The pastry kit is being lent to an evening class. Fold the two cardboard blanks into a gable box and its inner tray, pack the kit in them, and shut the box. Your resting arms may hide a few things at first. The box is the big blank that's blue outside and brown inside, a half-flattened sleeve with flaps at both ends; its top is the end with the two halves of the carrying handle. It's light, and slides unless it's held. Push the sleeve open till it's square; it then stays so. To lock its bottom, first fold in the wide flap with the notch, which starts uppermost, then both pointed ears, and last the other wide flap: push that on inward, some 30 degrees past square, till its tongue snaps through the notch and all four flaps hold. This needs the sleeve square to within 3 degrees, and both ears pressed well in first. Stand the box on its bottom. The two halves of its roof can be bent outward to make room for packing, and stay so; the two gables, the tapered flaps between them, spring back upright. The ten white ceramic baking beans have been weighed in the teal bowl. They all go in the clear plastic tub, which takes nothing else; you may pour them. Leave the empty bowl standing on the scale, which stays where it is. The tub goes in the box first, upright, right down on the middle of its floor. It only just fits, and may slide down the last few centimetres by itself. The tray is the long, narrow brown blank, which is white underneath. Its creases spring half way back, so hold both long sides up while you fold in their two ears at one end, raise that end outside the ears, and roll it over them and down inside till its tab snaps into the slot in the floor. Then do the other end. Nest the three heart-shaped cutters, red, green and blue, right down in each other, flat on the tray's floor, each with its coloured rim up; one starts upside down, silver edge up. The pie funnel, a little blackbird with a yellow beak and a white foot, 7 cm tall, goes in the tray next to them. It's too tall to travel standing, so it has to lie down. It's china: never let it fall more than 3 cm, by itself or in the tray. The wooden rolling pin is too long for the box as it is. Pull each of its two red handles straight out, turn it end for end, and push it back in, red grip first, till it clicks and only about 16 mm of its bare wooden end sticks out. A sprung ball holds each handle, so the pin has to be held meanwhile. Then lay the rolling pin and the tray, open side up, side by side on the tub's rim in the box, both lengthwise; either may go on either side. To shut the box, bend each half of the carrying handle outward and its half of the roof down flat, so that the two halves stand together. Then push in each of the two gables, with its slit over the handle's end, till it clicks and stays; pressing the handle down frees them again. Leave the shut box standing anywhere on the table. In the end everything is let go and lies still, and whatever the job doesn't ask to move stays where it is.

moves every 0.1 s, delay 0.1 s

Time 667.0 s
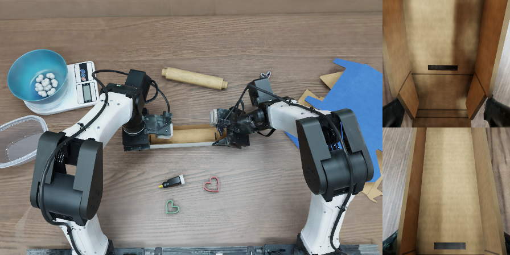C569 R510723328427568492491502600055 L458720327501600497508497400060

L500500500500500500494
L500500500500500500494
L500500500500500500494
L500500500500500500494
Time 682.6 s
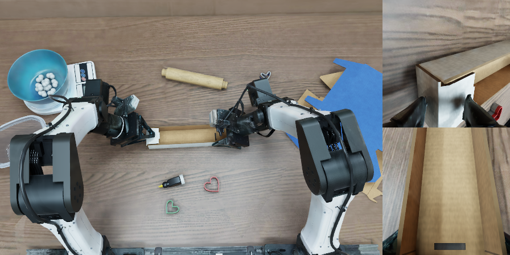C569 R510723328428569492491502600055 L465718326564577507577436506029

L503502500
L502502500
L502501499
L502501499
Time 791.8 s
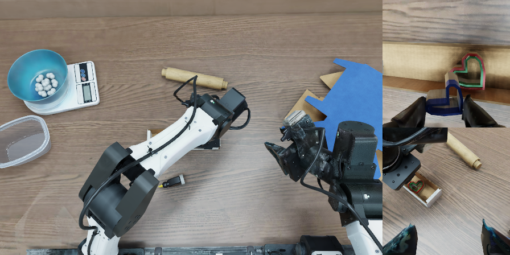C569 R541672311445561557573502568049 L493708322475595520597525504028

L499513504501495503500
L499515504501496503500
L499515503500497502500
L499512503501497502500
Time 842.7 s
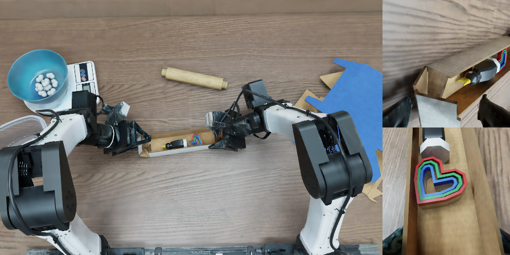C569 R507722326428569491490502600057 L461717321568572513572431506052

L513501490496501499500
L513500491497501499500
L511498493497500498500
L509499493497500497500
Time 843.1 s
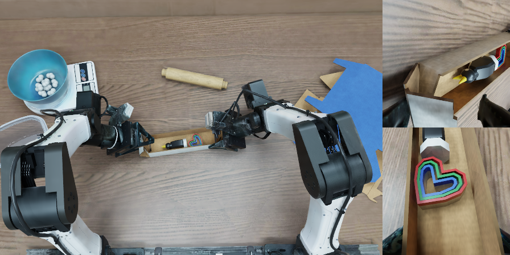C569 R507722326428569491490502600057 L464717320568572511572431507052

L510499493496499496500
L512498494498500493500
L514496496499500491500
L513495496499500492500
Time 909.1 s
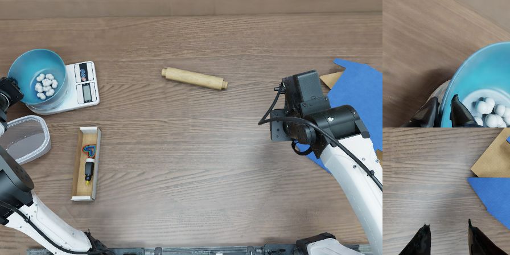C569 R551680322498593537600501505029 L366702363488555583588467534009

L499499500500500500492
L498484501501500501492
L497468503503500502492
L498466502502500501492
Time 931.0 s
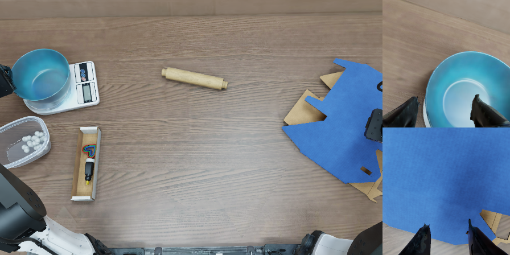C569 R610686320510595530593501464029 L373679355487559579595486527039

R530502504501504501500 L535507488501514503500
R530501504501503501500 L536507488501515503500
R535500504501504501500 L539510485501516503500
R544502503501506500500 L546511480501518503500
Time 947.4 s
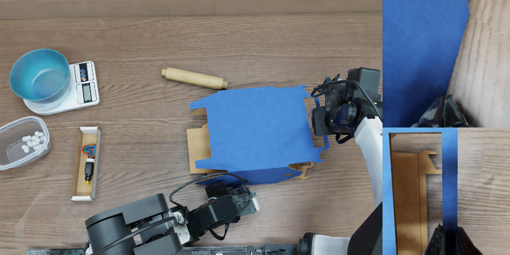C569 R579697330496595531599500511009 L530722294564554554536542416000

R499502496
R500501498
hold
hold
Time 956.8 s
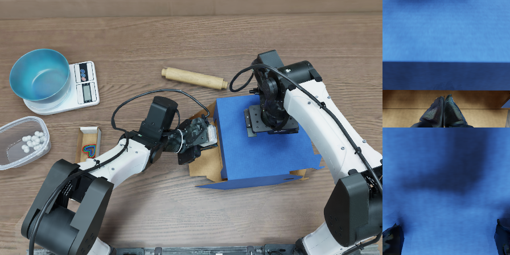C569 R542694321499600493599502510069 L511703316586551508510499400000

R504510493496500498500 L488495466
R504510493496500498500 L488498461501502499500
R504510493496500498500 L486500454
R504509493496500498500 L491500466
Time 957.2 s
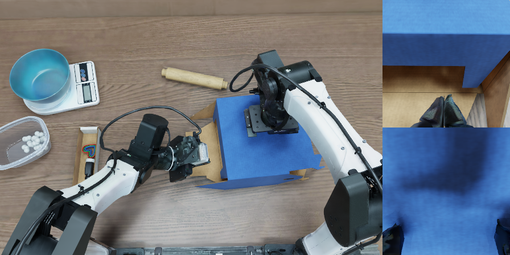C569 R542694321499600493599502510069 L507702305586551508510500400000

R504510493496500498500 L495503463
R504510493496500498500 L498505457
R504510493496500498500 L498505450498501500500
R504509493496500498500 L498504466
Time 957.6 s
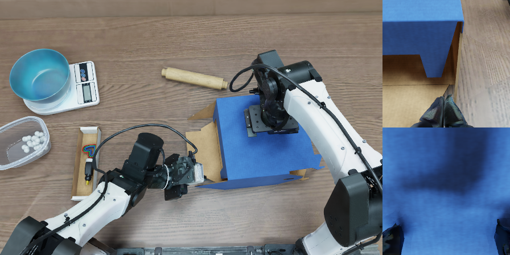C569 R542694321499600493599502510069 L505703293586550506507501400000

R504510493496500498500 L500518477497498501500
R504510493496500498500 L502532481496498502500
R504510493496500498500 L499533481494498503500
R504510493496500498500 L499536489493497504500
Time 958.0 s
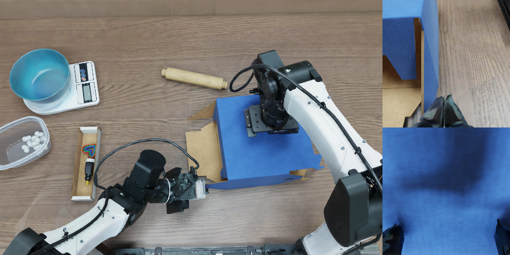C569 R542694321499600493599502510069 L506706287587549507506503400000

R504510493496500498500 L503534498497497501500
R504509493496500498500 L498530511497497502500
R504509493496500498500 L490523519495497503500
R504510493496500498500 L497507531
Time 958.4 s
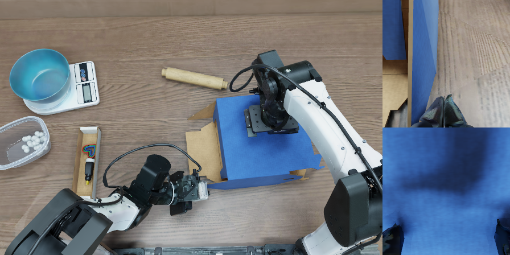C569 R542694321499600493599502510069 L506716289586551508509500400000

R504510493496500498500 L507497535502502498500
R504510493496500498500 L519496529502504497500
R504510493496500498500 L526497525502504498500
R504509493496500498500 L531497517501503498500
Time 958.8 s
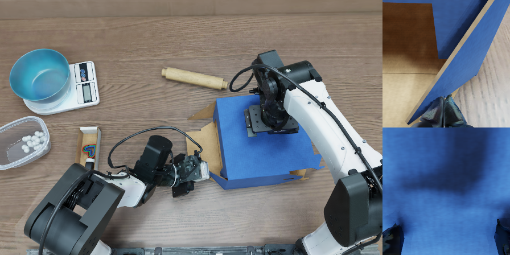C569 R542694321499600493599502510069 L509718301585551509511499401000

R504510493496500498500 L534497510
R504510493496500498500 L524497504
R504509493496500498500 L513498501
R504510493496500498500 L496493510500498499500
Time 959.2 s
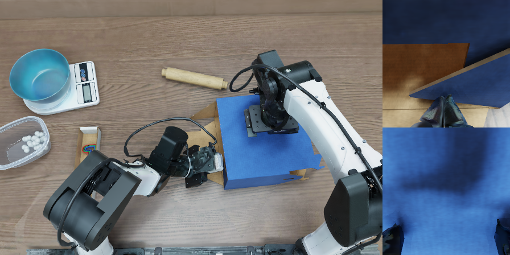C569 R542694321499600493599502510069 L517718305586551507508500400000

R504509493496500498500 L486487520
R504510493496500498500 L478482528
R504510493496500498500 L483479522505501497500
R504509493496500498500 L487475523506503496500
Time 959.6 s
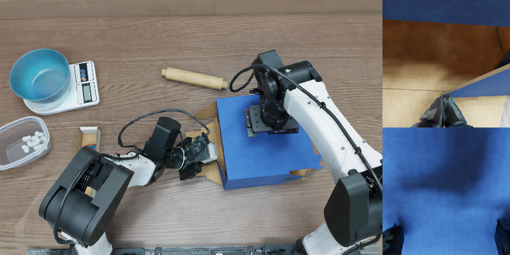C569 R542694321499600493599502510069 L511718312584553509513496401000

R504509493496500498500 L487474525505504496500
R504510493496500498500 L487472530505503496500
R504510493496500498500 L489471532506504496500
R504509493496500498500 L491474530505504496500
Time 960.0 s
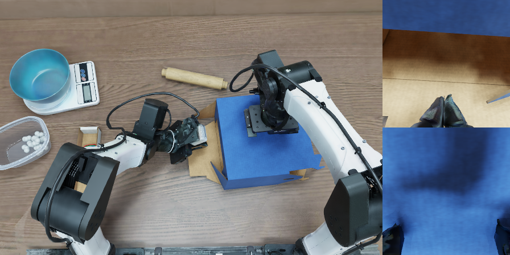C569 R542694321499600493599502510069 L505712322584553509514496401000

R504510493496500498500 L491476531505504497500
R504510493496500498500 L491484533503504497500
R504510493496500498500 L491488535503504497500
R504510493496500498500 L491492535503504497500
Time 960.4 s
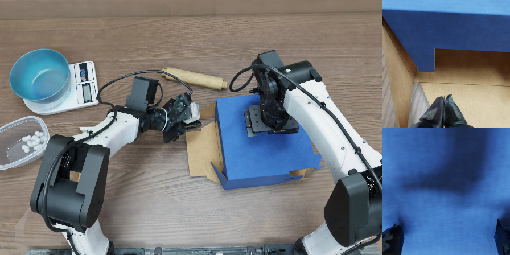C569 R542694321499600493599502510069 L501705335585552510513497401000

R504510493496500498500 L493498535502504498500
R504510493496500498500 L496503536502504498500
R504510493496500498500 L499506528502504498500
R504509493496500498500 L504518511501504498500
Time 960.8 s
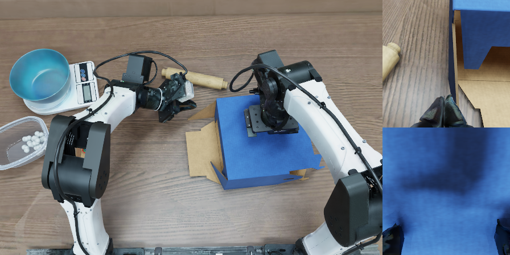C569 R542694321499600493599502510069 L498705348585552508511497401000

R504510493496500498500 L510529498499504498500
R504510493496500498500 L511526493499503498500
R504510493496500498500 L511528491498502498500
R504510493496500498500 L513529489498502498500
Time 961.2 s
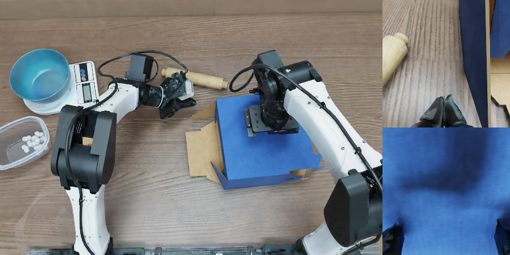C569 R542694321499600493599502510069 L499712352585551509510501400000

R504509493496500498500 L510522474497502498500
R504510493496500498500 L506514459495502499500
R504510493496500498500 L510504452495501499500
R504510493496500498500 L517489457
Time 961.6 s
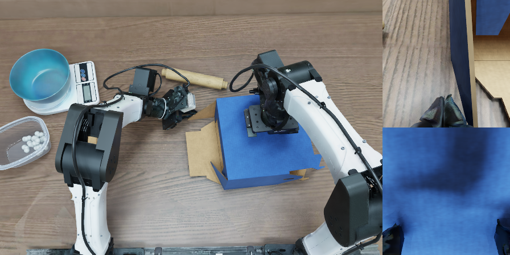C569 R542694321499600493599502510069 L500721345585551507509499400000

R504510493496500498500 L528484465
R504510493496500498500 L534489470
R504509493496500498500 L537494478496499499500
R504510493496500498500 L537495485495498499500
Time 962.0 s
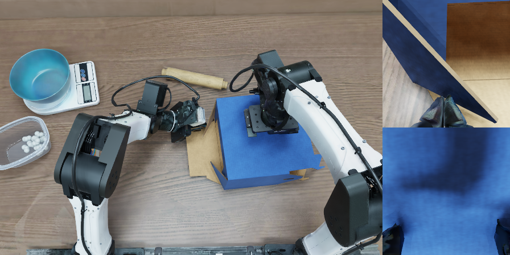C569 R542694321499600493599502510069 L508719337586550508507504400000

R504510493496500498500 L524495490496498500500
R504510493496500498500 L514495491496498500500
R504509493496500498500 L495490485497499499500
R504510493496500498500 L483485477
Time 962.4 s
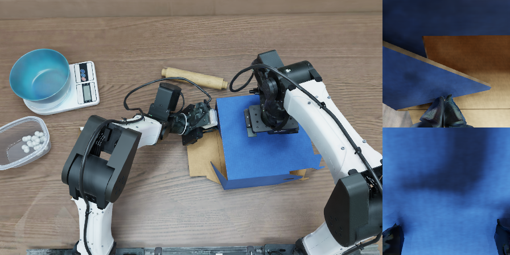C569 R542694321499600493599502510069 L514719335586551508509501400000

R504509493496500498500 L473479471500499499500
R504510493496500498500 L477477478
R504510493496500498500 L475480477502501497500
R504510493496500498500 L473485473501502498500
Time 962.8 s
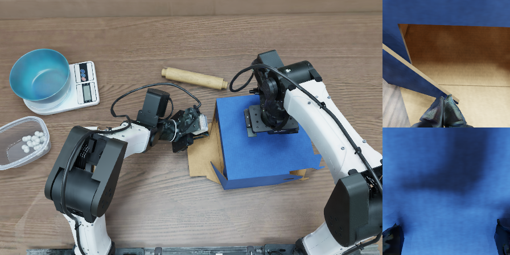C569 R542694321499600493599502510069 L506715329585552509512499401000

R504509493496500498500 L470487470501503498500
R504510493496500498500 L480486478504503497500
R504510493496500498500 L484490482505504497500
R504510493496500498500 L486495482503504497500
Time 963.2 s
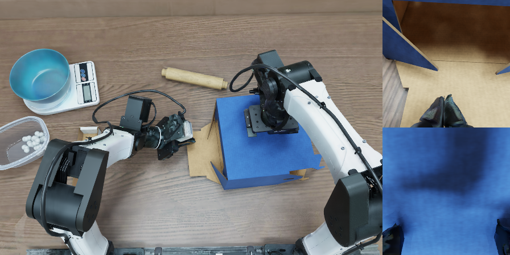C569 R542694321499600493599502510069 L497713323585552509512498401000

R504510493496500498500 L485497482502503497500
R504510493496500498500 L488496484503503497500
R504509493496500498500 L491495485503503497500
R504510493496500498500 L493494487503503498500
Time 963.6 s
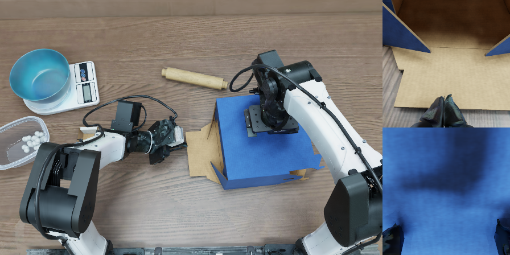C569 R542694321499600493599502510069 L492714320585552509512498401000

R504510493496500498500 L494495487502503498500
R504509493496500498500 L494495488502503498500
R504510493496500498500 L494495488502503497500
R504510493496500498500 L495495489502502497500
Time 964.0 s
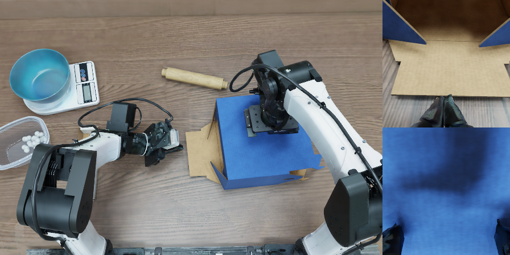C569 R542694321499600493599502510069 L489714319585552508510498401000

R504510493496500498500 L498494490502502497500
R504510493496500498500 L501495490501502497500
R504510493496500498500 L502494490501502498500
R504509493496500498500 L502494490
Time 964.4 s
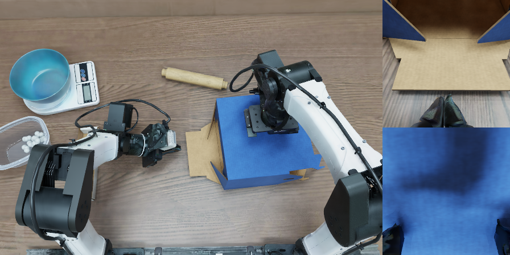C569 R542694321499600493599502510069 L488714318585551508509499400000

R504509493496500498500 L502494491
R504510493496500498500 L502495494
R504509493496500498500 L501497496
R504510493496500498500 L501499496
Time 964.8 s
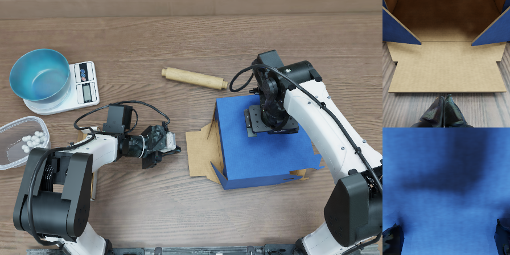C569 R542694321499600493599502510069 L488713317586550507509500400000

R504509493496500498500 L501500498
R504510493496500498500
R504510493496500498500
R504510493496500498500
R504510493496500498500
R504510493496500498500 L500500501481488498500
R504510493496500498500 L500500501461477496500
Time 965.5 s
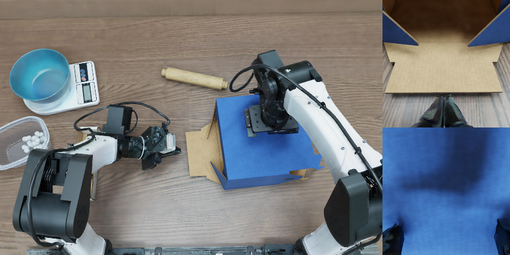C569 R542694321499600493599502510069 L488713316586550507509498400000

R504509493496500498500 L500500501445468494500
R504510493496500498500 L500500501437463493500
R504510493496500498500 L500500501433461493500
R504510493496500498500 L500500501431460493500
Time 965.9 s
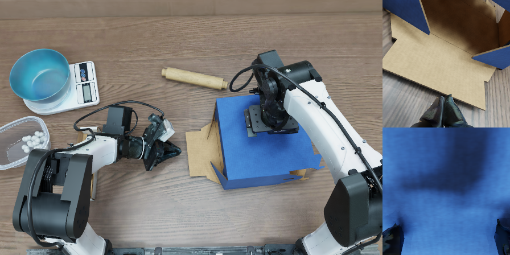C569 R542694321499600493599502510069 L488714316586550508535453419000

R504509493496500498500 L500500501431460493500
R504510493496500498500 L500500501430459493500
R504510493496500498500 L502511498450472498500
R504509493496500498500 L503519496470484502500
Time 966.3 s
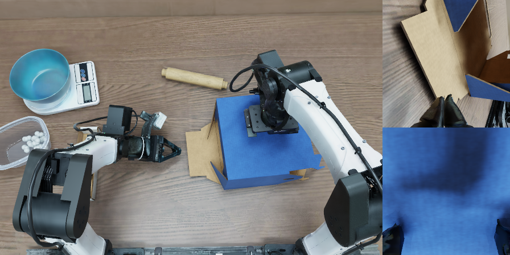C569 R542694321499600493599502510069 L487714314586550509551416481000

R504510493496500498500 L504525495486494505500
R504509493496500498500 L503527493491498506500
R504509493496500498500 L502527495495500507500
R504510493496500498500 L501525499498500507500
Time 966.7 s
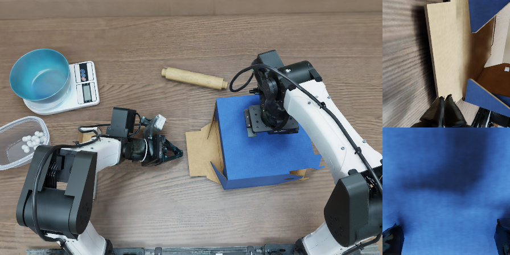C569 R542694321499600493599502510069 L489718313585552508553415497000

R504510493496500498500 L502524500500501506500
R504510493496500498500 L501523500499501506500
R504509493496500498500 L501521498499501506500
R504510493496500498500 L501518502500500505500
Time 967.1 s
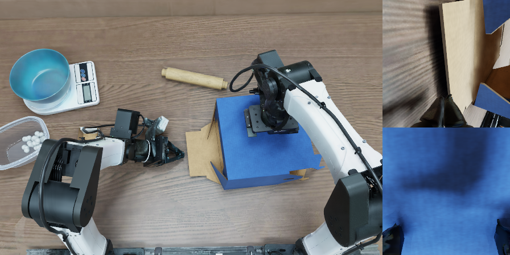C569 R542694321499600493599502510069 L489722313583555507555417496000

R504510493496500498500 L502516505501499504500
R504510493496500498500 L502515504500499503500
R504510493496500498500 L501514501498499503500
R504510493496500498500 L500513499497499503500
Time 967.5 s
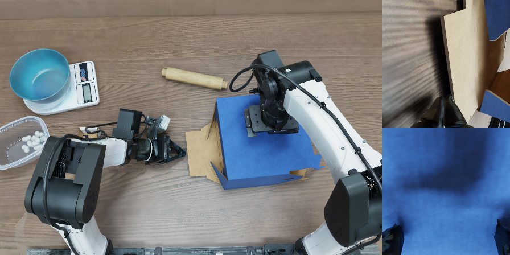C569 R542694321499600493599502510069 L490723315583555509556417492000

R504510493496500498500 L500513499497499503500
R504510493496500498500 L500513499497499503500
R504509493496500498500 L500513498497499504500
R504509493496500498500 L500512498497499504500
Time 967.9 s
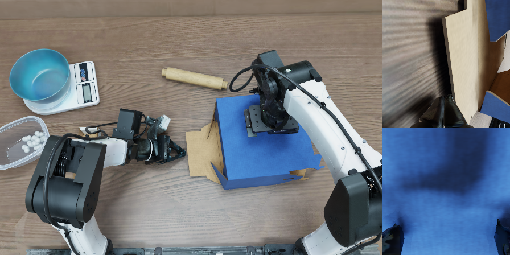C569 R542694321499600493599502510069 L490723315583555509556417492000

R504510493496500498500 L499509499497499503500
R504510493496500498500 L499506500
R504510493496500498500 L499505500
R504509493496500498500 L499505500
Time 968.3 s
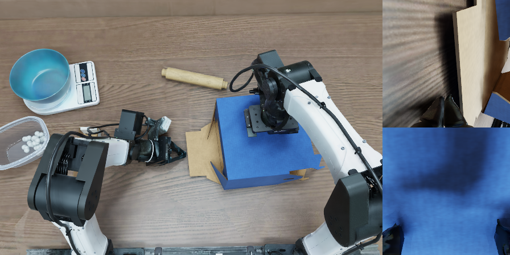C569 R542694321499600493599502510069 L490725315582556509557418494000

R504510493496500498500 L498505500
R504509493496500498500 L498504500
R504509493496500498500 L498504500
R504510493496500498500 L498504500
